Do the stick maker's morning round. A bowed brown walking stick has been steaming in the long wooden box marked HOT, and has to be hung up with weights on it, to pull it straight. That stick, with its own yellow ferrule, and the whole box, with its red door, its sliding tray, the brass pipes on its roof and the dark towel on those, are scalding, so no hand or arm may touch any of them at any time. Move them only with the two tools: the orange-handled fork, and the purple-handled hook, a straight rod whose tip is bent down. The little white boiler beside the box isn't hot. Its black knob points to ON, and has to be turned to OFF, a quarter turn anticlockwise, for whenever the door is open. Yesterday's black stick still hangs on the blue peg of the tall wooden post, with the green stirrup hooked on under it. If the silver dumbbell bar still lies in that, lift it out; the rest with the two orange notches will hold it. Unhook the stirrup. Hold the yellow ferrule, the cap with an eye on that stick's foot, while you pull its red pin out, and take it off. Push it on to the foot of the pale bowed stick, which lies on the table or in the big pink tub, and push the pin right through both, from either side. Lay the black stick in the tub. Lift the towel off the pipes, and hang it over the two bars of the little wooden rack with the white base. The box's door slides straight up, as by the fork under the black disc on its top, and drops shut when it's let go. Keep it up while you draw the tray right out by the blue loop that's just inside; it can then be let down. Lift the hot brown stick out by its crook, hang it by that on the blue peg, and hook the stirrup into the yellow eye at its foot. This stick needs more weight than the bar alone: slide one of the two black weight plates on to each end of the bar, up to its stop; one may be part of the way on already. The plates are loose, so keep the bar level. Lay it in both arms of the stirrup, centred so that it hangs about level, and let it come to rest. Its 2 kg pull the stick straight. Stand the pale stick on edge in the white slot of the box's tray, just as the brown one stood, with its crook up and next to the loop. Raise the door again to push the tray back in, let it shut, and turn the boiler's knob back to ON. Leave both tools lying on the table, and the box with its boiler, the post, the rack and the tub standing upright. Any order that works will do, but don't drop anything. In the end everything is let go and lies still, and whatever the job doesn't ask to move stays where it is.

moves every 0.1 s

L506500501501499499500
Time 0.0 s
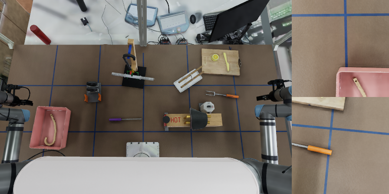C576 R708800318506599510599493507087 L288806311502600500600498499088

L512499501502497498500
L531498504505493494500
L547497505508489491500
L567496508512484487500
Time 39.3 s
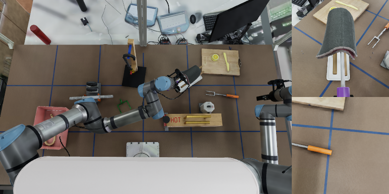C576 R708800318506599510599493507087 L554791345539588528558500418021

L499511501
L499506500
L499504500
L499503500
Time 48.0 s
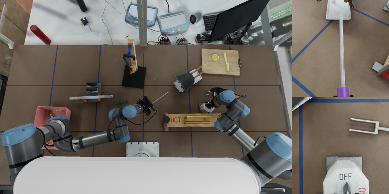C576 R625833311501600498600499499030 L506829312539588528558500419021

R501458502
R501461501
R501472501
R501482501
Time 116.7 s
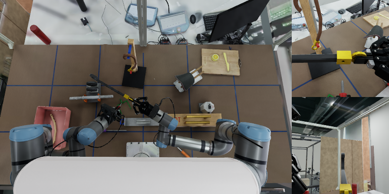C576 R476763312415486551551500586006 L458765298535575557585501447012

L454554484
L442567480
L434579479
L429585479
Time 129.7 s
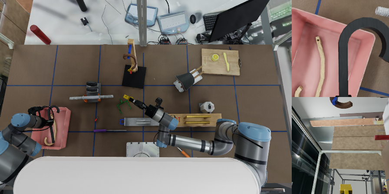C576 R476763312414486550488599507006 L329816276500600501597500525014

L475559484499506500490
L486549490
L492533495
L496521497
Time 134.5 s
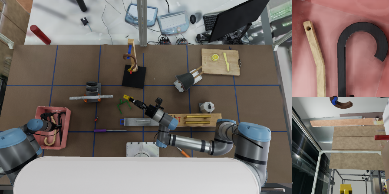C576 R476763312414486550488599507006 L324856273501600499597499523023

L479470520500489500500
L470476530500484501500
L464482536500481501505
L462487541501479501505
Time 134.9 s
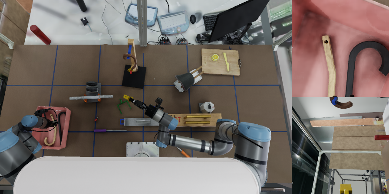C576 R476763312414486550488599507006 L319850278500600500595500532023

L466491535500482500506
L472494528500485500506
L481496519500490500500
L489498511500494500500
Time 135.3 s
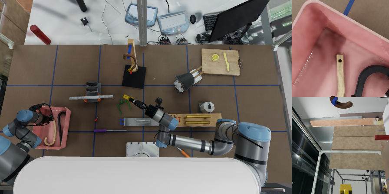C576 R476763312414486550488599507006 L311847287500600500589500546029

L494499506500497500500
L497500503
L498500501
hold
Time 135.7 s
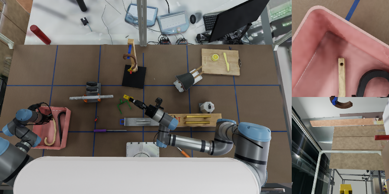C576 R476763312414486550488599507006 L310847288500600500588500548029

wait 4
L501506500
L501511500
L501524499
L501535499
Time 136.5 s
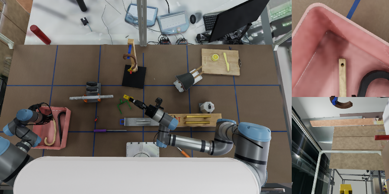C576 R476763312414486550488599507006 L310850288500600500588500548029

L501537499
L501537500
L501531500
L501527500
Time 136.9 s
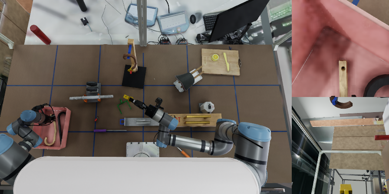C576 R476763312414486550488599507006 L310858288500600500588500548029

L501518500
L501512500
L500506500
L500503501
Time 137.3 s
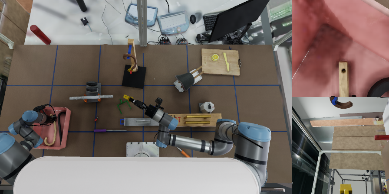C576 R476763312414486550488599507006 L310862288500600500588500548029

L500501501500500500471
L501501501500500500471
L501500500500500500471
hold
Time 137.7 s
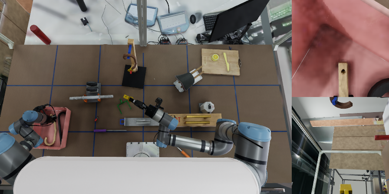C576 R476763312414486550488599507006 L310862288500600500588500548021

L500500500500500500480
L500500500500500500486
L500500500500500500486
L500493500500500500486
L500487500
L500467500
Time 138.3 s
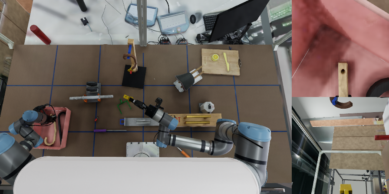C576 R476763312414486550488599507006 L310861288500600500588500548014

L499450499
L499427499
L499409499
L505398500500503500490
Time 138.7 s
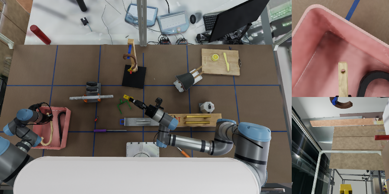C576 R476763312414486550488599507006 L310846288500600500588500547014

L510391501500506500490
L526394506499515500490
L541398510499522501490
L561413516498533501490
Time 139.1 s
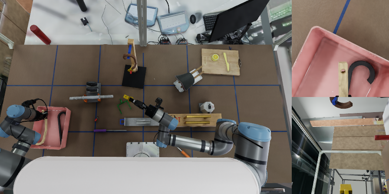C576 R476763312414486550488599507006 L315821290499600499593501538014

L576425521498542502490
L588437526498549502490
L595445529498553503490
L598450530497555503490
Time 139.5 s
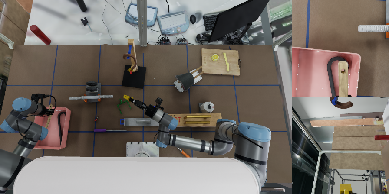C576 R476763312414486550488599507006 L335804296497600499600503501014

L600452531497556503490
L601453531497556503490
L601453530497557503490
L602454530497557503490
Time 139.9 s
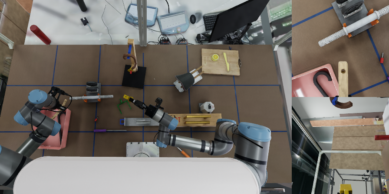C576 R476763312414486550488599507006 L359793304493600498589505455014

L602454530497557503490
L602454531497557503490
L602454531497557503490
L602453531497557503490
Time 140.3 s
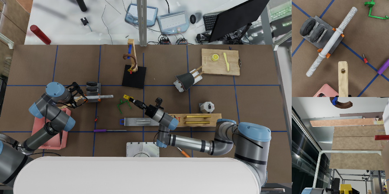C576 R476763312414486550488599507006 L381784311491600500563506423014

L602453531498557503490
L602454531497556504490
L602454532498556504490
L602454532497556504490
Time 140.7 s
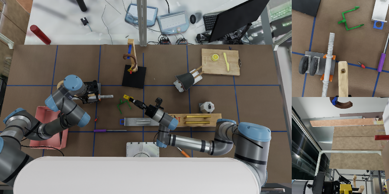C576 R476763312414486550488599507006 L406773318488599503520505402014

L602454532497556503490
L596459526497551503490
L590464521498545503490
L580475509498533502490
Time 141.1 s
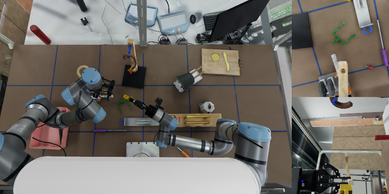C576 R476763312414486550488599507006 L432762326488599506472503404014

L572485498499523501490
R500498500 L558493492499514501490
R500495500 L546499489500508500490
R500496500 L530501491500504500490
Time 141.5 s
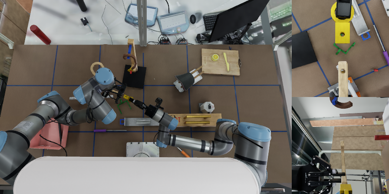C576 R476763312414486550488599507006 L447759325488599508458502409014

R500496500 L518501493
R500497500 L510501496
R500498500 L505500498
L502500499
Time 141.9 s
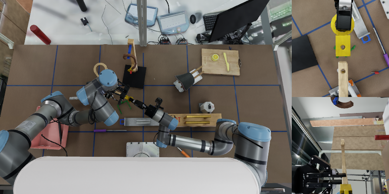C576 R476762312414486550488599507006 L450760324488599508457502410014

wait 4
L501500500498500501490
L502500499497500503490
L504500498497500502490
L505500497
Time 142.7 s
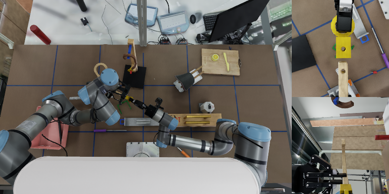C576 R476762312414486550488599507006 L451760323487599506457500410014

L508500496
L509501495
L512502494
L513502494
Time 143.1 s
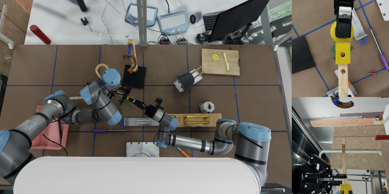C576 R476762312414486550488599507006 L453760322486599505457498410014

L514502493
L516503493
L515502493
L514502494
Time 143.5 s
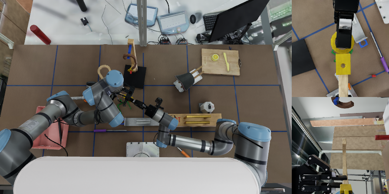C576 R476762312414486550488599507006 L456760321486599505457498410014

L510502495
L507501497
L504501498
L502500499
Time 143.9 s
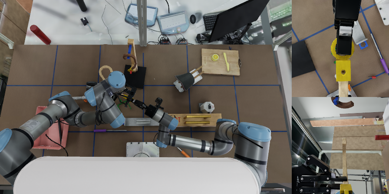C576 R476762312414486550488599507006 L458761320486599505457498410014

hold
hold
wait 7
L501500499500500500522
L501500499500500500522
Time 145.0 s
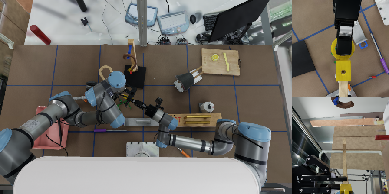C576 R476762312414486550488599507006 L458761320486599505457498410014

L501500499500500500522
L501500499500500500522
L501500499500500500521
L501500500500500500505
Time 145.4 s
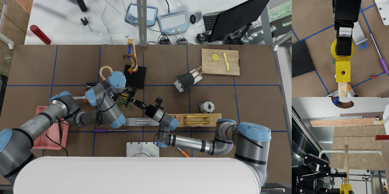C576 R476762312414486550488599507006 L458760320486599505457498410036

hold
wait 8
L500494500
L501487499
L501475498
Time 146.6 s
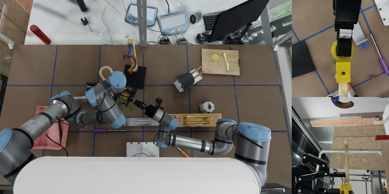C576 R476762312414486550488599507007 L459759319486599505457498410036

L501465496
L495465492
L488468487
L471478478
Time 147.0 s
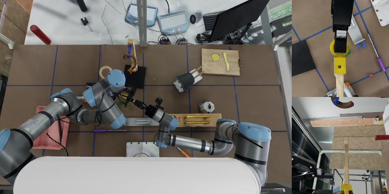C576 R476762312414486550488599507007 L458752318486599505457498410036

L456487469
R500500500502501499493 L437495459
R500500500504501498493 L421502450
R500500500510502494493 L415514447501496497500
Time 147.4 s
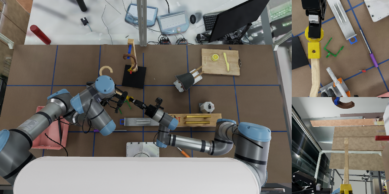C576 R476762312415486550489599508007 L445750309486599505457499410036

R500500500516503491493 L414525447502492495500
R500500499524504487493 L425543454504484490500
R500500499530505483493 L436559461505478486500
R500501499535506480493 L450568470505474482500
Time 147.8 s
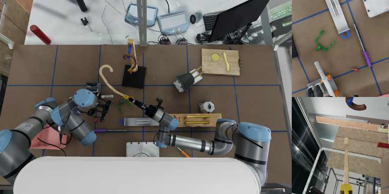C576 R476762312415486550499597526007 L426759299492599507467504406036

R499501499539506478493 L460572476506471481500
R499502499541507477493 L467572479506471480500
R499502499542507476493 L471571482506471480500
R499502499542507476493 L473571483506471480500
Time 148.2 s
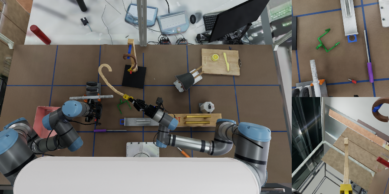C576 R476762312415485550519581556007 L418778294506599512492513401036

R499502499542507475493 L474571484506471480500
R500502500542507475493 L472576485506470480500
R500502500542507475493 L471579485506468479500
R500502500542507475493 L468586484507466477500
